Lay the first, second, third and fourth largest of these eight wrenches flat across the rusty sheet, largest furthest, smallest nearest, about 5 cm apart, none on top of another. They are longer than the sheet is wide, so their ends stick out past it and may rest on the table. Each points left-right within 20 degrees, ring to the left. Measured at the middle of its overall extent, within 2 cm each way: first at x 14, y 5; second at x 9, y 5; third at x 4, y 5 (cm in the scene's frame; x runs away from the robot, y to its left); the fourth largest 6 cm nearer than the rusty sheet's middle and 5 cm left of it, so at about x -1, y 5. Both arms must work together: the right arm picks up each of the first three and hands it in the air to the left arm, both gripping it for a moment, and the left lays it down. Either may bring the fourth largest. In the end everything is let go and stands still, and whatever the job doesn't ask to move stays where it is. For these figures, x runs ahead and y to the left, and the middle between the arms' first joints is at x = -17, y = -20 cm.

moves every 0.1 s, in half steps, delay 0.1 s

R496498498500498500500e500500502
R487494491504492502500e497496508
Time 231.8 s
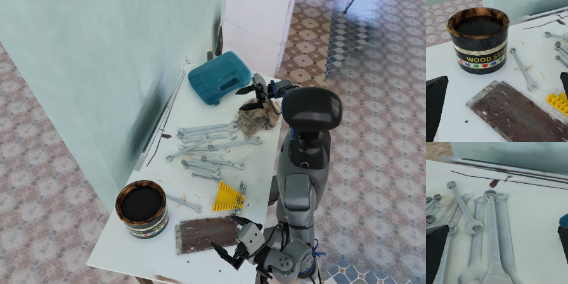C553 R520711462404527490490500599082e586717435 L498691326425522563565501576082e557710309

R474486480506484502500e495492516
R461478467512476505500e492488525
R450472450513468507500e487482533
R445470437513462507500e485478537
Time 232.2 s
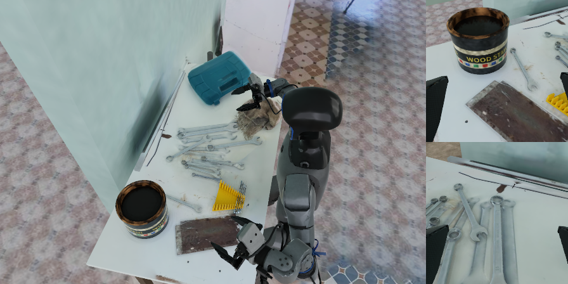C553 R515709459405527483481495598082e585716438 L498691326425522563565501576082e557710309

R442470425513456507500e482472545
R443472413511452507500e480466547
R448478403510452505500e478460546
R456484400506452500500e476454548
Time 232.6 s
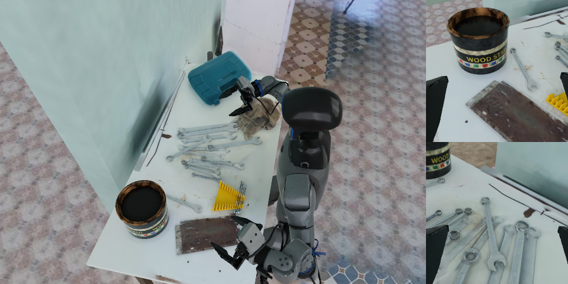C553 R505704447411526462458485589082e582710445 L498691326425522563565501576082e557710309

R466494401504456496500e476448546
R473502409501462492500e476442542
R483512418497468488500e479438538
R487520435496476482500e479432534
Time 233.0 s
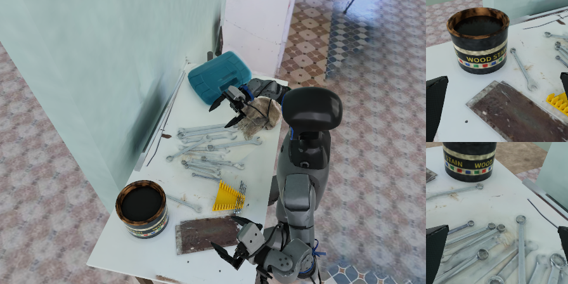C553 R499703430424532443436482575082e578701453 L498691326425522563565501576082e557710309

R492528453494488477500e482430529
R494534475494500473500e484428523
R494536498494510473500e489428517
R494536522496522474500e491428511
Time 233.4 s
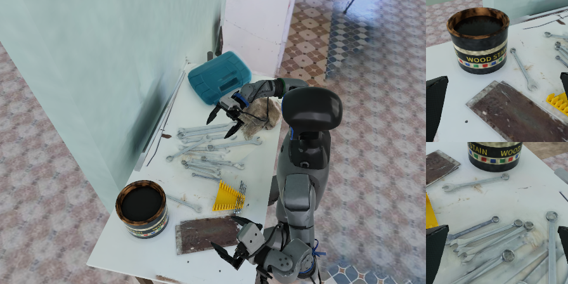C553 R498710422434543438429492570082e575688458 L498691326425522563565501576082e557710309

R492536544498532474500e496430506
R495534562502540476500e500434500
R496528578504546480500e502438496
R499522590505550482500e505442492
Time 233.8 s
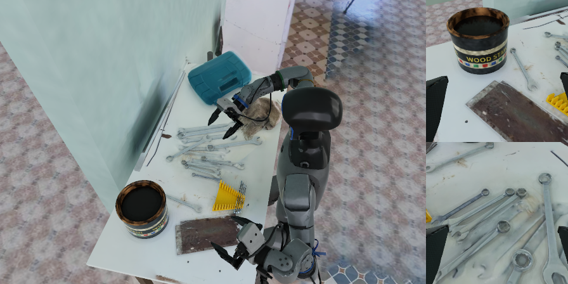C553 R499718430433555451441501581082e574676459 L498691326425522563565501576082e557710309

R500514596507550487500e507448491
R504506597509550491500e507454489
R508502593508546495500e509462489
R507496583508540497500e509468491
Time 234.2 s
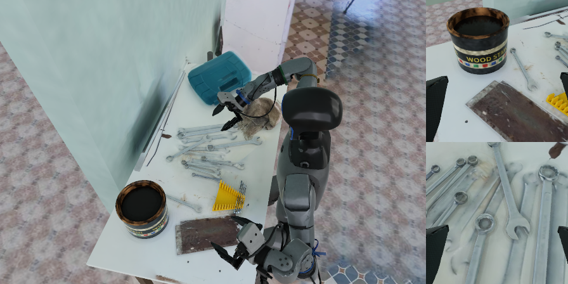C553 R501722445428564473466501594082e575667458 L498691326425522563565501576082e557710309

R503490566508530501500e505478492
R500488546506520502500e504486494
R498488528504512502500e502492496
R493486515502506504500
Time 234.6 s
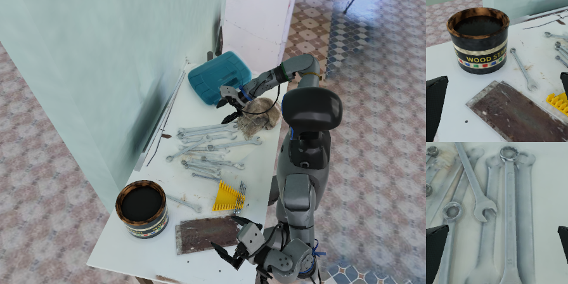C553 R504722454427567486480498598082e576664457 L498691326425522563565501576082e557710309

R489484511504504504500
R489484511504504504500
R491486511504504504500
R491484509501502506500
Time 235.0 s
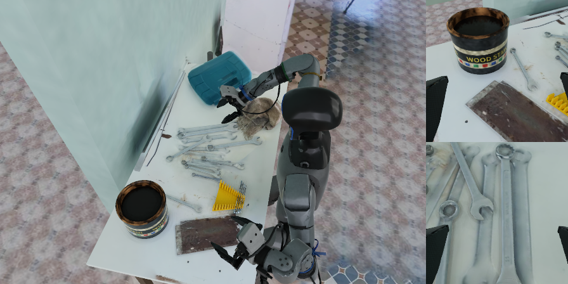C553 R504722455427567488482498598082e576663457 L498691326425522563565501576082e557710309

R491486507
R494492505
R498498502
hold
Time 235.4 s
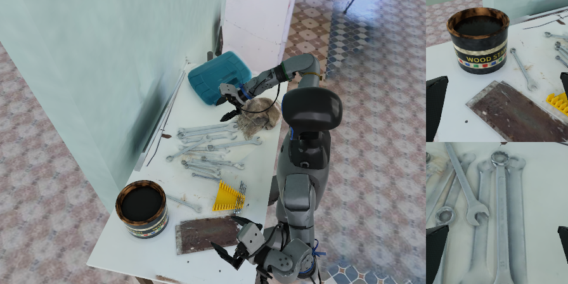C553 R503721456425566489483497598082e576663457 L498691326425522563565501576082e557710309

hold
hold
R500506500500500498460 L492508503494502496488
R500512500500500498460 L485518507491504491488
R500518502500500496463 L479524508487504487493
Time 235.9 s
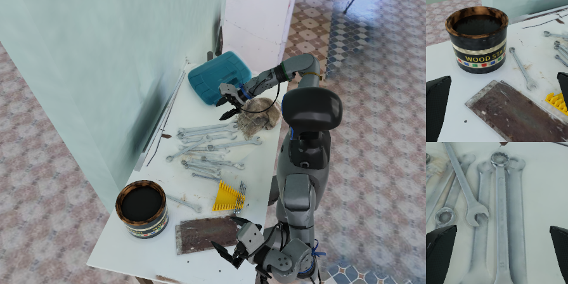C553 R503721456425566489483497599060e576663457 L498692327427524564566501576074e557710308

R500516502502500498482 L479524506487504487500
R502518504502500496493 L477524506485504487500e503474484
R502518502 L477524506485504487500e503474484
R502522502 L479522512487506489500
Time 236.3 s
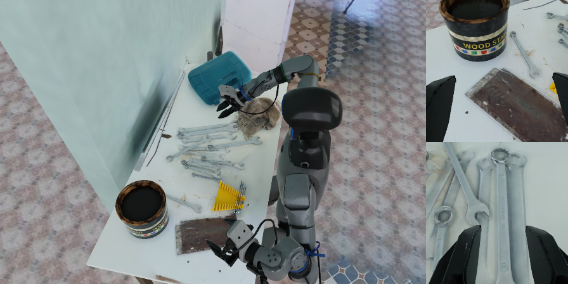C553 R502723456426566489483498599033e576665457 L494697328430535563567501574070e556707306

R502522502 L477522512487506489500
R502518502 L481520508489504491500
R504518502502500496500 L481520506489504491500
R502520502 L480520504487502491500
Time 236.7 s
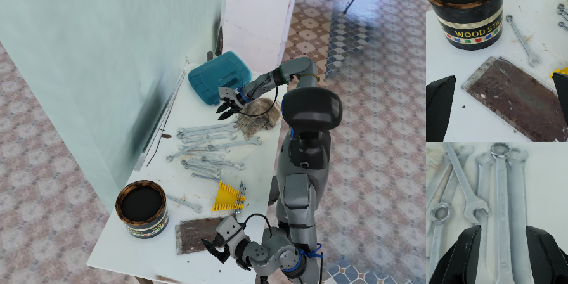C553 R502726456426566489484498599033e575668458 L492701330437545563570500571070e555703304

R502524502502500494500 L475520506485504489500e483470487
R502522502 L475522506485504487500e481468486
R502518502 L483518507491504489500
R502516500 L481516506491504491500
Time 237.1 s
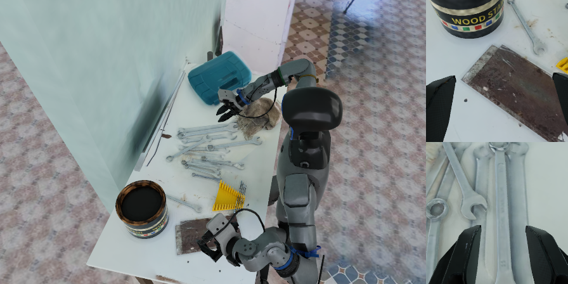C553 R502729457427568489484498599033e574670459 L488706331442556560572501569070e552698302

R502518500 L479516506489504491500
R502520500502498496500 L475518508485506491500
R502520502 L475522508485504489500
R504518502 L481516506489502493500
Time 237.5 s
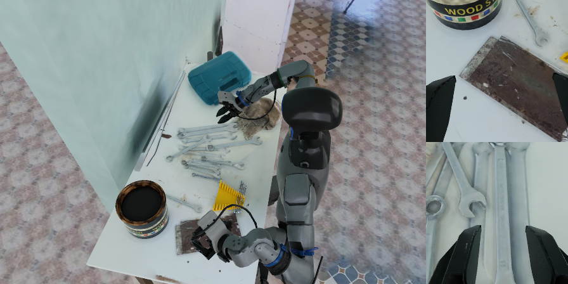C553 R502731457428568489484498599033e574672459 L485710332449564557575500567070e548695301

R502516500 L481516506489504491500
R502518498502500496500 L480518504489504489500
R502520498 L475520506485506489500
R502520500 L475522506487504489500
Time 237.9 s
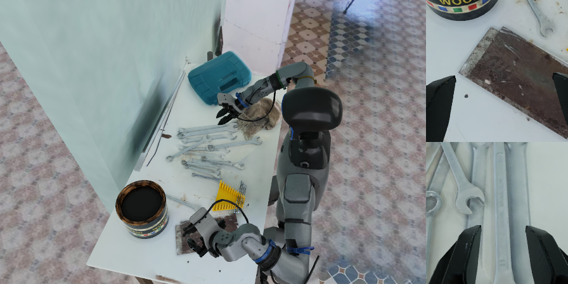C553 R502734457429569490484498599033e573673459 L482714334456572553577499564070e543691301

R502514500 L484514505491502493500
R502514500502498496500 L484514505491504491500e480464504
R502516500 L482514504487506489500e473454506
R502520500 L475514506485508487500
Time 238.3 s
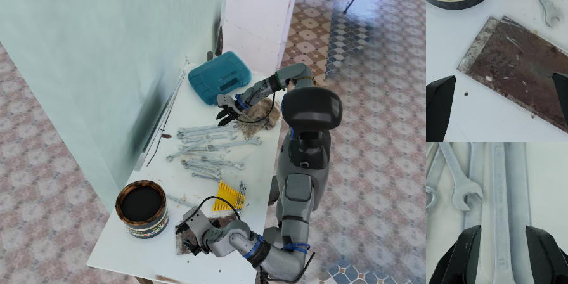C553 R502736457429570491485498599033e573675459 L480718334463579549578498562070e538686302

R500518498502498496500 L480518504489504489500
R500518498 L484526499485510489500
R502520498 L486530499481520490500
R502516500 L488524495483516493500
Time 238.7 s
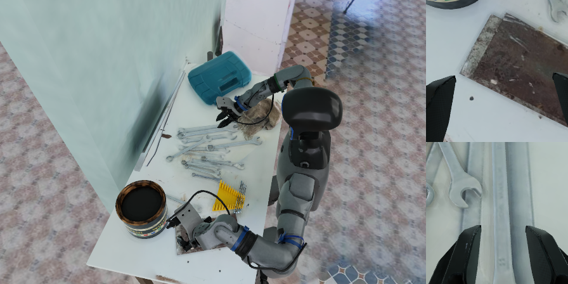C553 R502739457430571490484498599033e572677460 L477720337471584545582498557070e533679304

R502516500 L493530487478520494500
R502518498 L489522491478528500500
R502520498 L480514494477538506500
R502518498 L481514492477538506500
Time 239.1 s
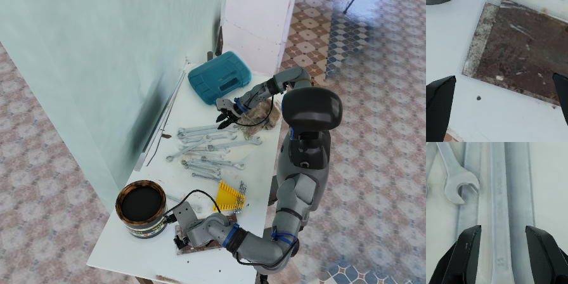C553 R502741457431571491485498599033e572679460 L476726336481590539590500544070e528680306

R502512498 L485506491483526507500
R502512496 L485502493483526507500
R502512496 L484500495483528509500
R502512496 L482496497487524509500
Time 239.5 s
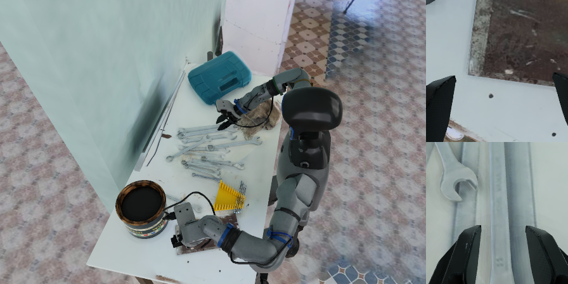C553 R502743458430571491485498599033e571680460 L474729335487594532596504526070e526682308

R502510498 L486498495487524507500
R502512496 L484496497487526507500
R502510496 L484496499487526507500
R502510496 L484496497487526509500
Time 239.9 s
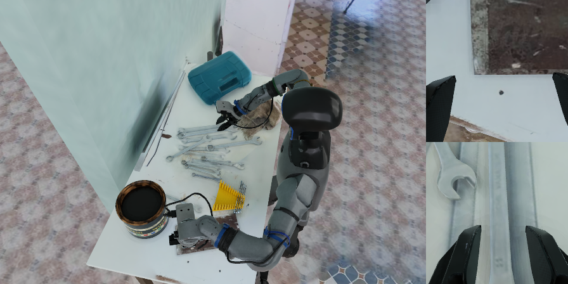C553 R502744458430571491485498599033e571681460 L473731335491596526599506511070e524683309

R502510496 L486494499487524507500
R502510494 L484494499489524507500
R502510494 L484492501491520507500
R502508496 L486492497491518507500
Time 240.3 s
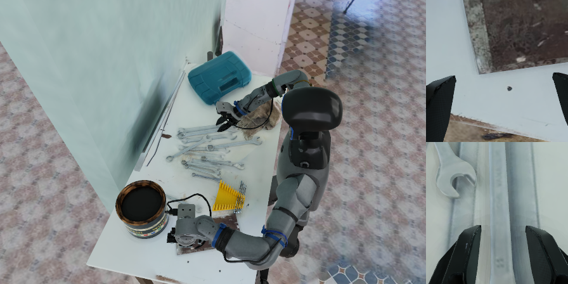C553 R502745458430571491485498599033e571682460 L473733334494598520600507497070e523684310

R502510496 L486492501491520509500
R502508496 L484492501491520509500
R502510496 L484492501491522507500e492488505
R502510496 L484492501489522507500e491486507
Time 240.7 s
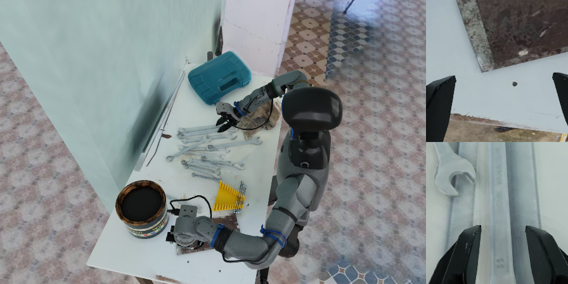C553 R502746458430571491485497599033e571683460 L472734333495599515599507485070e522684310

R502510496 L488496499490520505500
R502508494 L490500499492520505500
R502508494 L484496499491520507500
R502508494 L484490503495516508500
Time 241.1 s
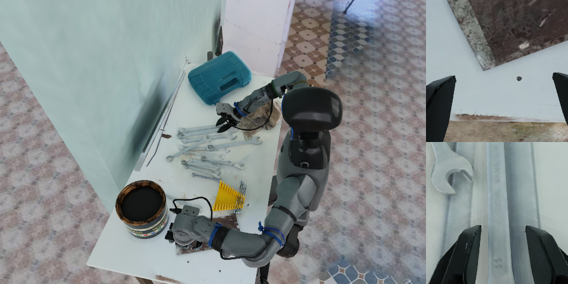C553 R502747458430571491485497599033e571683459 L472735333497600509596506473070e521683311

R502506494 L486486505498508506500
R502504496 L488484505501502506500
R502504494 L487484507501502506500
R502504494 L487484507501500508500
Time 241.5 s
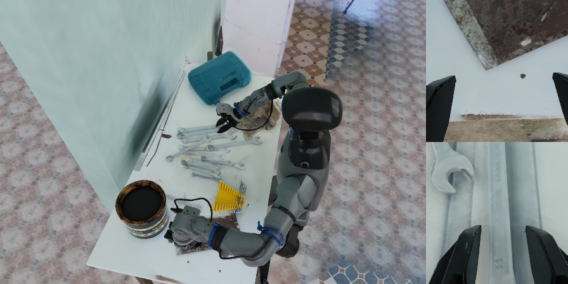C553 R502747458430571491485497599033e571684459 L471736332497600507595505469070e520683312

R502504496 L488484505501500508500
R500502496 L490488505501500506500
L492490503
L494492501
